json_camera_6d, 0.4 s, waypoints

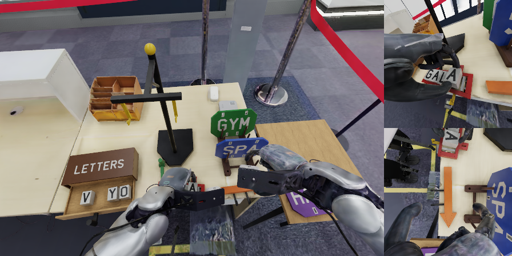R 170 126 478, -29 57 77, -10 -82 56, 77, tips 72 58 132, 64 161 132, 38 110 68, 21 117 74, -1 120 70. L 2 209 570, 34 60 73, -5 78 -62, 30, tips 54 -111 130, 45 -160 139, 17 -115 74, -1 -124 83, -22 -128 77. Camera 638, -3 -58 -82
{"right": {"position": [0.170, 0.126, 0.478], "rotation": [-0.953, -0.084, -0.292, -0.100, -0.820, 0.564], "gripper": 0.077, "thumb": [0.072, 0.058, 0.132], "index": [0.064, 0.161, 0.132], "middle": [0.038, 0.110, 0.068], "ring": [0.021, 0.117, 0.074], "little": [-0.001, 0.120, 0.070]}, "left": {"position": [0.002, 0.209, 0.570], "rotation": [0.940, -0.174, -0.292, -0.049, 0.780, -0.623], "gripper": 0.030, "thumb": [0.054, -0.111, 0.130], "index": [0.045, -0.160, 0.139], "middle": [0.017, -0.115, 0.074], "ring": [-0.001, -0.124, 0.083], "little": [-0.022, -0.128, 0.077]}}

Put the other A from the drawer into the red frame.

{"right": {"position": [0.170, 0.126, 0.478], "rotation": [-0.953, -0.085, -0.292, -0.100, -0.820, 0.564], "gripper": 0.078, "thumb": [0.072, 0.059, 0.132], "index": [0.064, 0.162, 0.132], "middle": [0.038, 0.110, 0.068], "ring": [0.021, 0.117, 0.074], "little": [-0.001, 0.120, 0.070]}, "left": {"position": [-0.001, 0.215, 0.577], "rotation": [0.941, -0.174, -0.289, -0.048, 0.778, -0.626], "gripper": 0.000, "thumb": [0.054, -0.110, 0.131], "index": [0.045, -0.159, 0.139], "middle": [0.017, -0.115, 0.074], "ring": [-0.001, -0.124, 0.083], "little": [-0.022, -0.128, 0.077]}}
